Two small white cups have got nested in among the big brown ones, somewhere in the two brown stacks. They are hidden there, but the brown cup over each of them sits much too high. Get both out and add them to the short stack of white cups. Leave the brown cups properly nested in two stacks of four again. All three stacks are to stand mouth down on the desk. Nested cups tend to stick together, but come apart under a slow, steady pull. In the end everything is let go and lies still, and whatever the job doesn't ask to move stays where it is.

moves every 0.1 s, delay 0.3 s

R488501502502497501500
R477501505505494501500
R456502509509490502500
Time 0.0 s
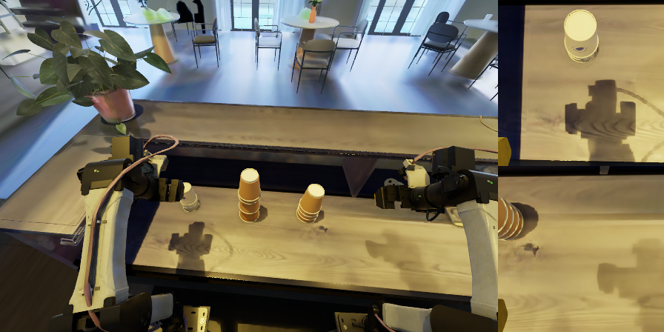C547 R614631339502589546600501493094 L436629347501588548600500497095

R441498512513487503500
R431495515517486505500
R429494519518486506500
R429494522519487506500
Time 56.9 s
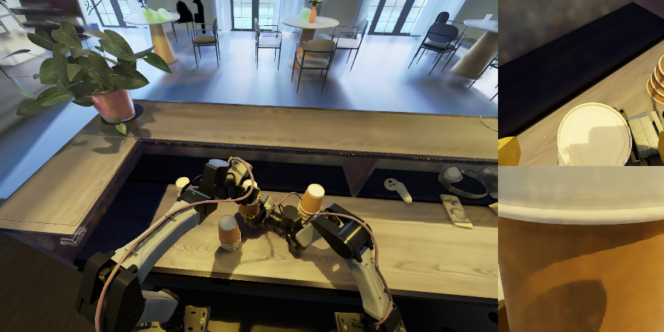C547 R503686371415503553553498585081 L501646369557551565576498435083

R500517499496500499500 L499499495504505499500
R500517499496500499500 L501494496505503499500
R500517499496500499500 L501495497504502499500
R500517499495499499500 L500496496503502499500
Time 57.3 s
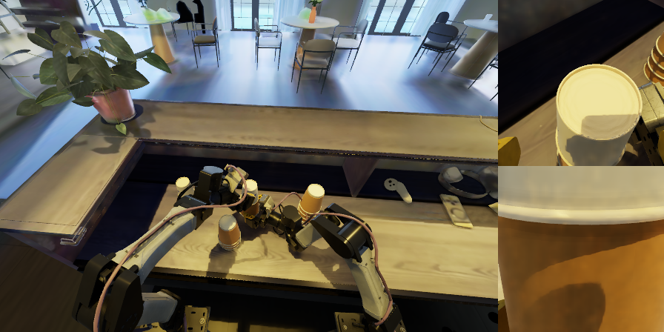C547 R503686371415503553553498585081 L498652367561551561572498431083

R500517499495499499500 L499497496503502499500
R500515500496500499500 L499497496502502499500
R500512500497500499500 L499498496
R500511500497500499500 L499498496
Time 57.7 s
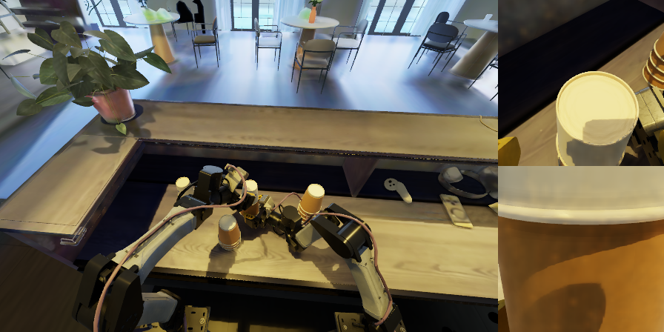C547 R503687371415503553553499585081 L499651367561550561572498430083

R500511500497500499500 L499498496
R500511500497500499500 L498498496
R500511500497500499500 L498498496
R500511500497500499500 L498498496
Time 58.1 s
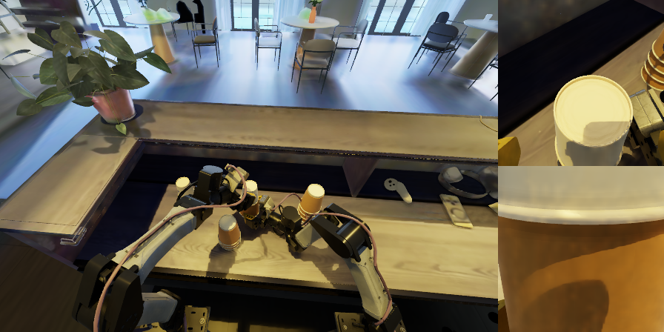C547 R503687371415503553553499585081 L499651367562550561571498430083

R500511500497500499500 L498498496
R500510500 L498498496
R500506500 L498499497
R499502501 L499499498
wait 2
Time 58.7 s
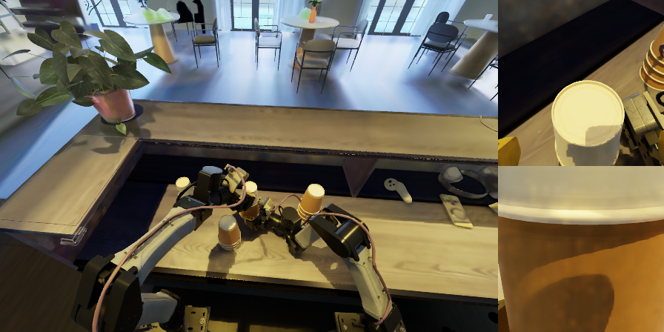C547 R503690370416505553553500585081 L499650366562549561571498429083

hold
L505512505
L510524509500500501500
L516532514
L519537518
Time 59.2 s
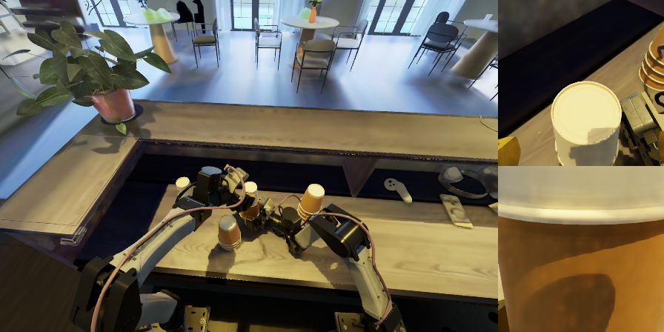C547 R503690370416505553553501585081 L499650366563548561570499429083

L521527520
L521515523503498499500
L514506517503498499500
L508498512503497498500
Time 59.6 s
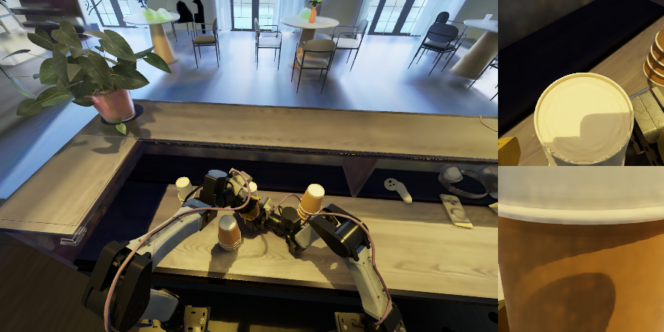C547 R503690371416505553553501585081 L503659369563550560569499428083

L504493509502497498495
L504493507501498498495
L503495506500498499493
L503496505500498499493
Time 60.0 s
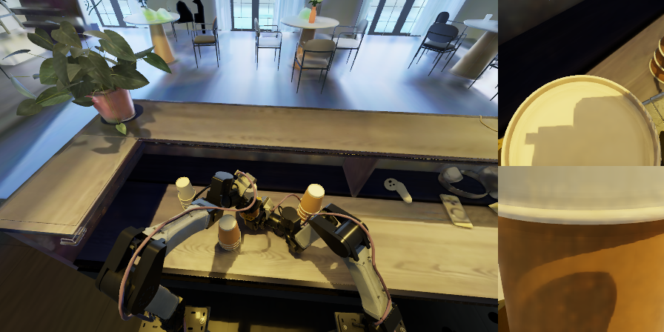C547 R503690371416506553553501585081 L506663372563549560569500428082

L503496505500498499493
L503496505500498499493
L503496505500498499493
L503496505500498499493
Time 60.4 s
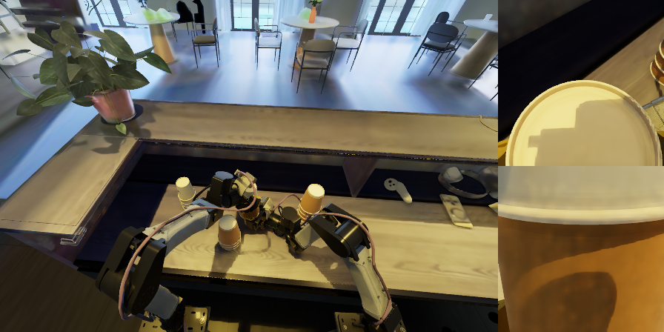C547 R503690371416506553553501585081 L506663372563549560569500428072

L503496505500498499493
L503498504500499500493
L502501502500500500493
L502502501500500500493
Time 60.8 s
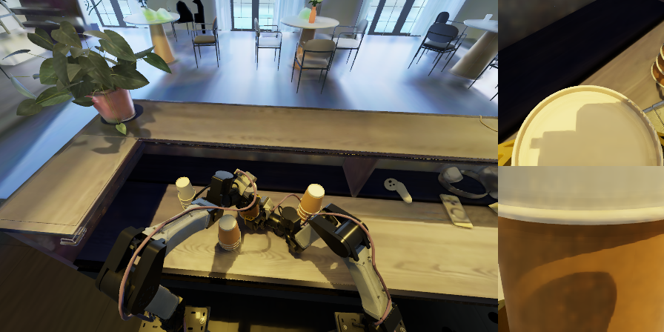C547 R503690371416506553553501585081 L506662373562548562570500429062

L502502501499500500495
L501502501500500500495
R501501498498500499500 L503488503502500499506
R502502497497500497500 L504474505505500497500
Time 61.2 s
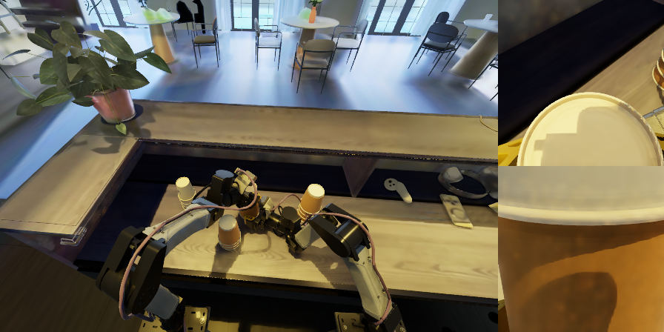C547 R503690371416505553553501585081 L506662374562548562570500429060

R503503496496500497500 L505468506506500496500
R503504495495500496500 L505462506508501495500
R503506495494500495500 L506458506509500494500
R504508494494499494500 L506454507510498494500
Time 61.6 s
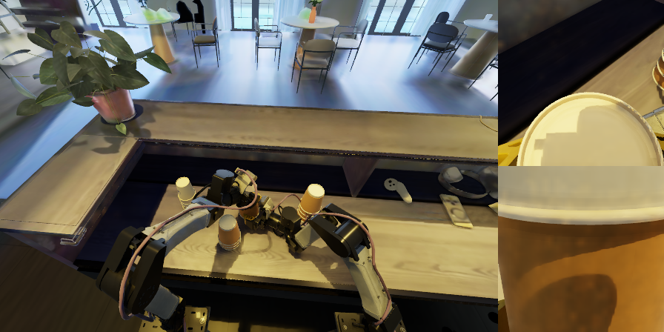C547 R503689371415505553553502585081 L506661374562549561571500429060

R503509493493499494500 L506451507511497493500
R503511492493499493500 L506448507512497492500
R502514491492499493500 L505446506513496491500
R502516491492499493500 L504443507514496490500
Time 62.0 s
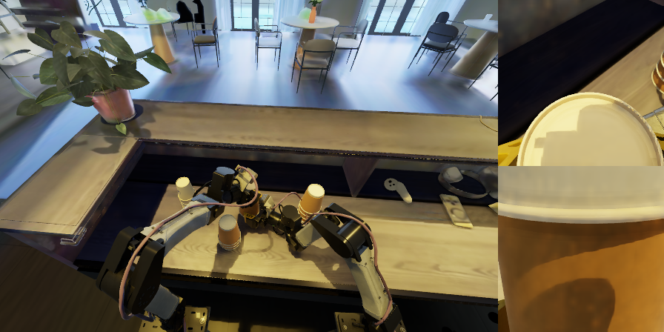C547 R503687371416504553553502585081 L507659374562549561571500429060

R502518491491500492500 L504440508514495489500
R503520491491500492500 L504438509514494488500
R503522491490500491500 L504435509515494488500
R503524491490500491500 L504433510516494487500
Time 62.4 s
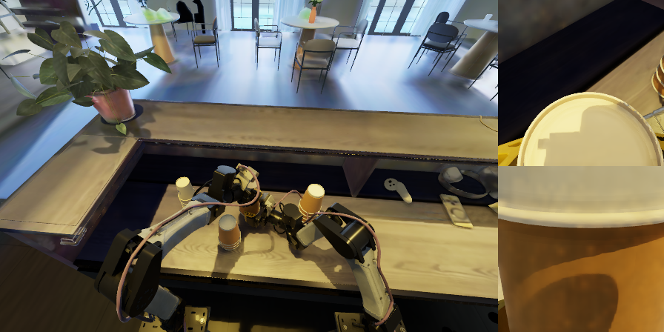C547 R503684371415504553553502585081 L507656374561549563571502430060

R503526490489500490500 L504431510516494487500
R504528490489500490500 L504430510516494487500
R504530490489500490500 L503427510517494486500
R503532489488499489500 L503426509518494486500
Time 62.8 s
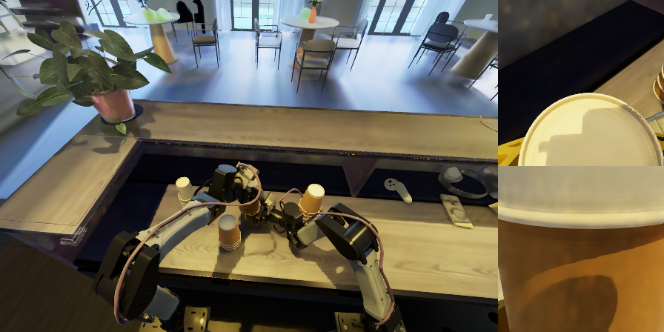C547 R503682371415503553553502585081 L507654374559548565573502432060

R503534488487499489500 L502424509518493486500
R503536488487499488500 L502422509519493485500
R504538488486499488500 L502420509520493485500
R504541487486499488500 L501419509520493484500
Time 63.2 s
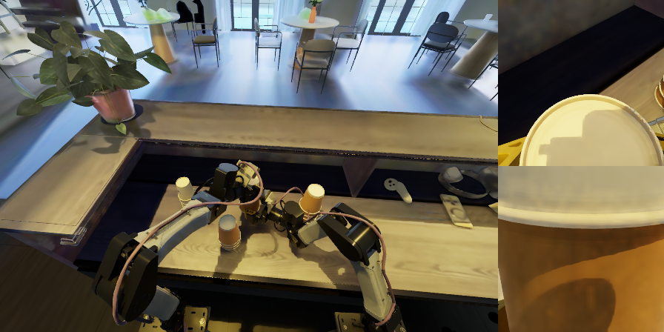C547 R503680372415503553553502585081 L508651375557547567576501434060

R504542487486499488500 L501420509520493485500
R504542487486499487500 L500421509519493485500
R504542487485499487500 L500421509519493484500
R504543487485499487500 L500422509519492484500
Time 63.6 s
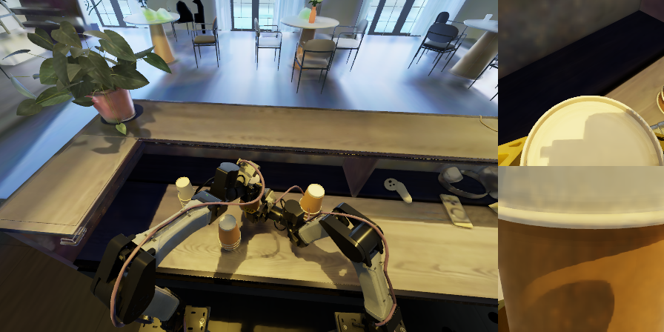C547 R503678372415502553553502585081 L508649375555546570578502437060

R504544487485499487500 L499422509519492484500
R504544488485499487500 L499423509519492485500
R504544488485500487500 L499423509519492484500
R504544488486500487500 L499423509519492484500
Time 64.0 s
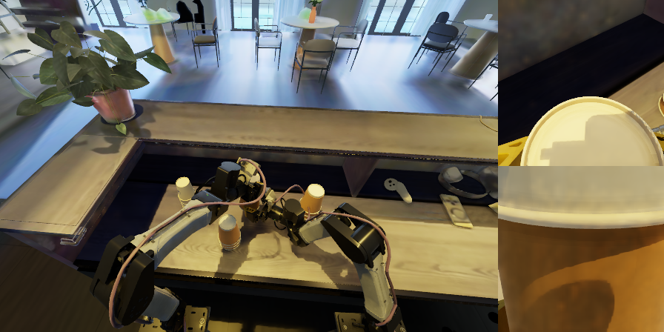C547 R503676372415502553553502585081 L508648375554545571579501439060

R504544488486500487500 L498423509519493485500
R504543488486500487500 L498423509519494485500
R504544488486500487500 L498424509519494485500
R504545488486500487500 L499425509519494485500
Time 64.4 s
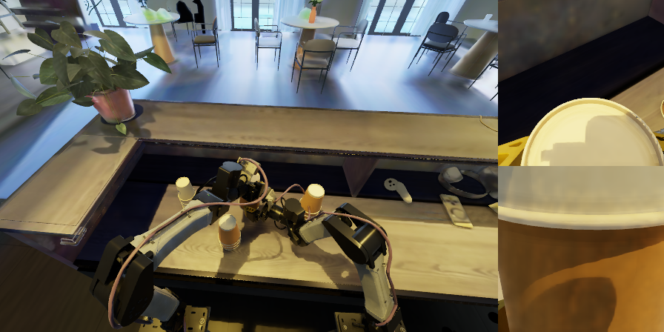C547 R503675372415502553553502585081 L508647375551545573581501442060

R504546488486500487500 L499425509519495485500
R504546488486500487500 L498426509519495485500
R504547488486500487500 L499426508519495485500
R504547488486500487500 L499426508519495485500
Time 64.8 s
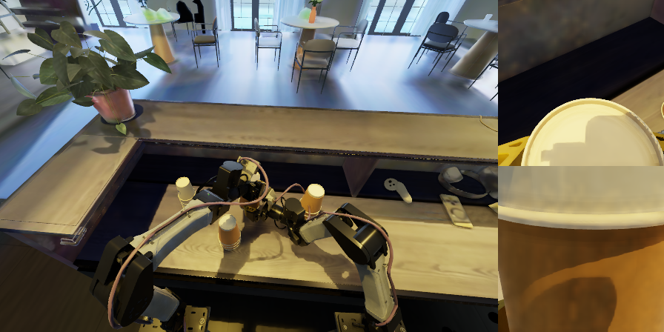C547 R503675372415502553553502585081 L508646375551545573582501443060

R504547488486500487500 L499427508519495485500
R504547488486500487500 L499427508519495485500
R504547488486500487500 L499427508519496485500
R503546489486500488500 L498426509520496485500
R503544491487500488500 L498425510521496485500
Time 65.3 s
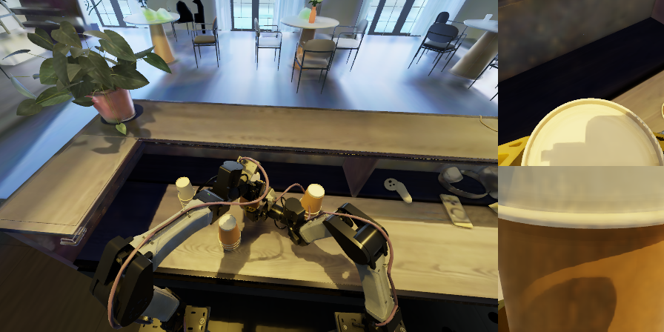C547 R503675372415502553553502585081 L508646375550546573582501443060

R503543492487499488500 L499424510521496485500
R503543492487499488500 L500424509521496485500
R502543492487499489500 L499424510521496485500
R502543492487499489500 L499423510521496485500
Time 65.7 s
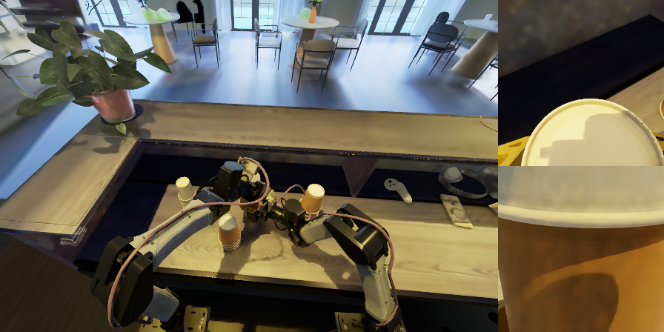C547 R503675371415503553553502585081 L508647374550547573583500444060

R502542492487499489500 L499424510521496485500
R503542492487499489500 L499423510521496485500
R502542492487499489500 L499423510521496485500
R502542492487499489500 L499423510521496485500
R502542492487499489500 L499423510521496485500
R503542492487499489500 L499423510522496485500
R502543492487499489500 L500425509521497486500
R502542492487499489500 L501432508520498487500
R499514497495499496500 L501482502507500496500
R498491503 L503535504494501505500
R498484505504500503500 L505557506488501509500
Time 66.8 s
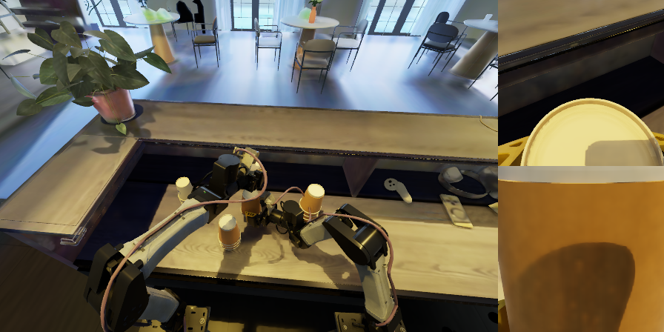C547 R505689368417521552554507584081 L508618376552518583585500447059

R498482505505500504500 L506558506487501510500
R498481506505500504500 L506558506487501510500
R498480505506500504500 L506558505487502510500
R498480505506500504500 L506557505488502510500
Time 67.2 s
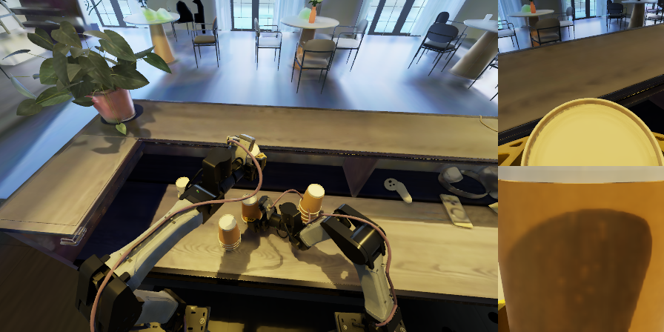C547 R505692367417525551554508584081 L507612376552511585585499448059

R497480505505500505500 L506556504488502509500
R497480505505500505500 L506556504488502509500
R497480505505500505500 L506556504488502510500
R500500500500500500500 L500500500500500500500
hold
L500503500
R499493503 L502516501497501503500
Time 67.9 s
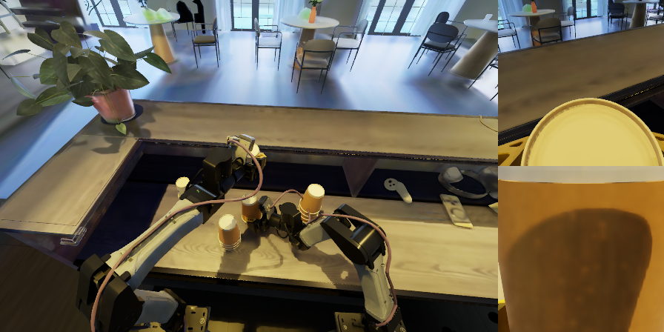C547 R505692367417525551554508584081 L507612376552511585585499448059

R498490504503500503500 L505533504493501506500
R498490504503500503500 L507542506491502508500
R498490504503500503500 L507543506490502508500
R498490504503500503500 L507543506490502508500
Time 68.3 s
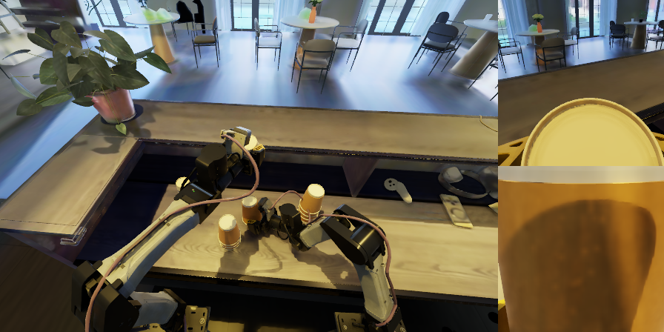C547 R505694366418528550554509584081 L505602375551500586586498449059

R498490504503500503500 L508543506490502508500
R498490504503500502500 L508543506490502508500
R498490504503500502500 L508543506490502508500
R498490504503500502500 L507543506490502508500
R498490504503500502500 L507543506490502508500
R498490504503500502500 L507542506491502508500
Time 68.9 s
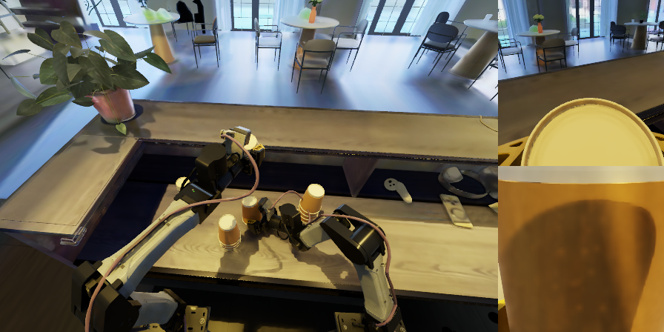C547 R505694366418527550554509584081 L505602375551501586586498449059

R499490504503500502500 L507542506491502508500
R499490504503500502500 L507542506491502508500
R499481503503500503500 L495550509488499509500
R500471502503501503500 L482557511485496510500
R500447503506501504500 L460569515480491511500
R499425504508501506500 L444576516476487511500
R498407504511500508500 L435577515474485510500
R498404504511500509500 L433577514474485509500
R499411503509500507500 L433581513472486509500
R500416502507501506500 L433585513470486509500
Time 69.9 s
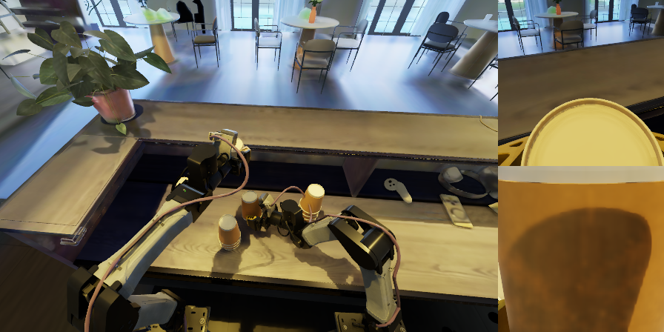C547 R505679367417521552554506584081 L488611380536513592593497464059

R500420498506501505500 L434582512470486508500
R498421495506501505500 L435581513471486507500
R492433487505500505500 L437579513471487506500
R486445481505500504500 L438572512473488506500
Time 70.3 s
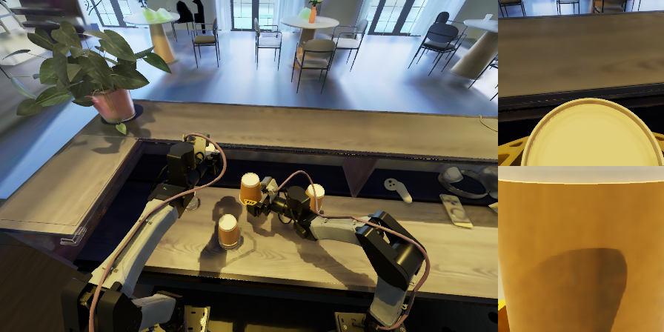C547 R504653368416509553554501584081 L463622385515529595599496485059

R476470468502500502500 L453559507477491505500
R469489459 L466552503481495504500
R463500453 L486544498484499503500
R463507452500504501500 L496538496487502502500
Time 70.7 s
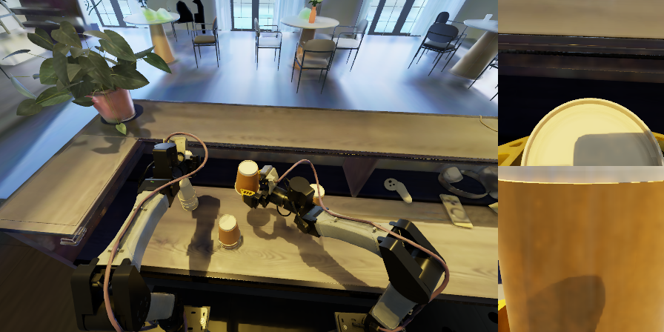C547 R498638363415502552552499585081 L440635390496546589600498505059

R473502464501505502500 L500534495488502502500
R481498478502506503500 L501532495489502502500
R494496495501506503500 L501532495489502502500
R502495506501506503500 L501532496489503501500
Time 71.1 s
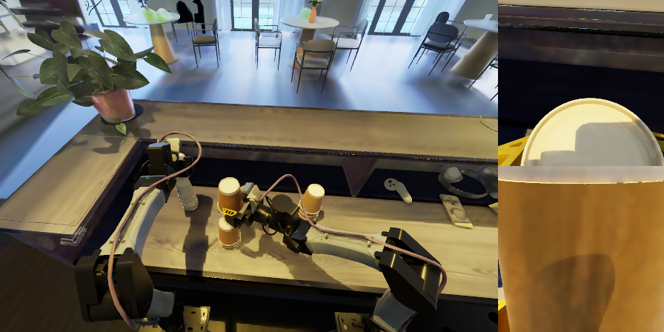C547 R483642344413505549549499587081 L437638390494549587600499508059

R504492507501505503500 L501532496489503501500
R504490506501503503500 L501532496490503502500
R503491504501502503500 L501532496490502502500
R503492504 L500532496490502502500
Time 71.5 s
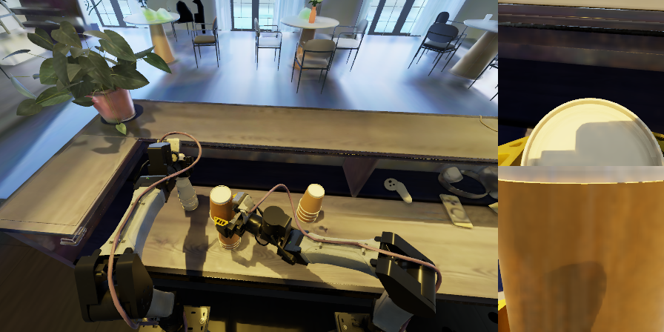C547 R481642342415504552552498585081 L437638390494550587600499508059

R502492503 L501532496490502501500
R502492503 L501532496490502501500
R502492503 L501532496490502501500
R502493503 L501532496490502501500
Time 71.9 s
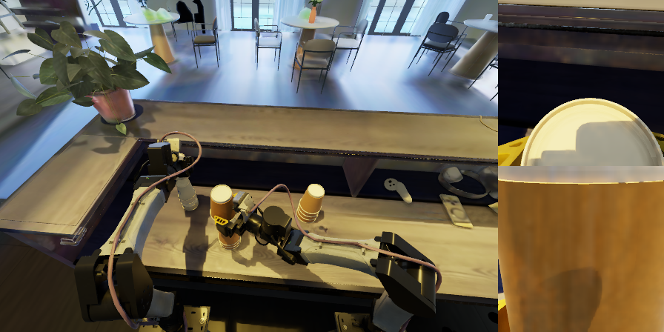C547 R481642342415503552552498585081 L437638390494550587600499507059

R502493503 L501532496490502501500
R502493503 L501532496490503501500
R503493504 L501531496490502501500
R503493504 L500528495491502501500
R502493502 L500524495492502501500
R502494502 L500522495493501501500
R502494502 L500521495493501500500
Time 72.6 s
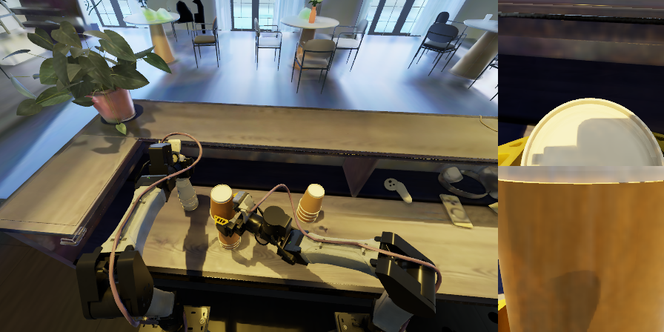C547 R481642342415503553553498585081 L437641390494552585600500507059

R502494502 L500521496494501500500
R502494502 L500521496494501500500
R502494502 L500520496494501500500
R502494502 L500520496494501500500
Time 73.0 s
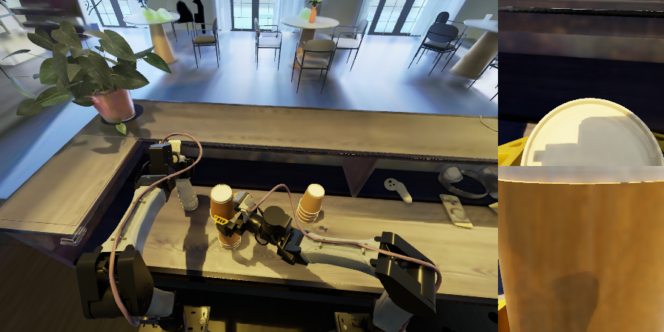C547 R481641342415502553553498585081 L437641390494553585600500507059

R502494502 L500520496494501500500
R502495502 L500520496494501500500
R501495502 L500520496494501500500
R501496501 L500518497494501500500
R500496500 L500513498496501500500
R500496500 L501506499
R500496500 L501502499
R500496500
